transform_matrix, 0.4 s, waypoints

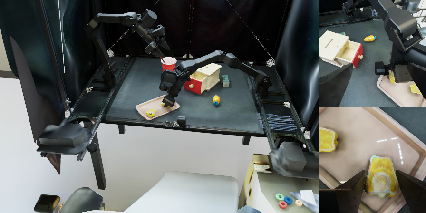R -170 95 23, 7 40 -91, 98 -20 -1, 43. L -76 115 287, -16 -75 -64, -97 23 -2, 86. Camera -1344 37 872, 80 7 -60, 9 -100 0
right matrix: 0.186 0.980 0.071 -0.170 0.895 -0.199 0.399 0.095 0.405 -0.010 -0.914 0.023; gripper: 0.043
left matrix: -0.161 -0.974 -0.160 -0.076 -0.623 0.226 -0.749 0.115 0.765 -0.021 -0.643 0.287; gripper: 0.086

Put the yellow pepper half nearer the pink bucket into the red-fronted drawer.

right matrix: 0.187 0.980 0.071 -0.169 0.886 -0.199 0.418 0.095 0.424 -0.015 -0.906 0.033; gripper: 0.000
left matrix: -0.161 -0.974 -0.159 -0.076 -0.624 0.225 -0.748 0.115 0.765 -0.021 -0.644 0.287
